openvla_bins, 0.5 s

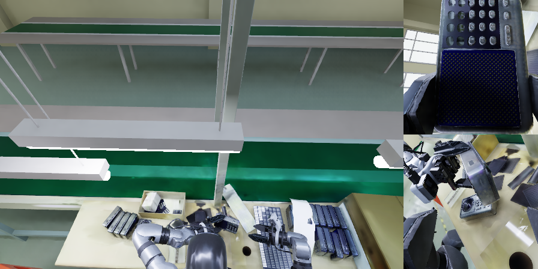R 223 417 855, -88 -1 47, 47 -2 88, 80. L 94 406 917, 89 -15 42, -8 87 48, 70. Camera 1073, 0 -69 -72

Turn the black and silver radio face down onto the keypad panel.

110 122 134 108 101 125 255 107 118 125 197 148 130 95
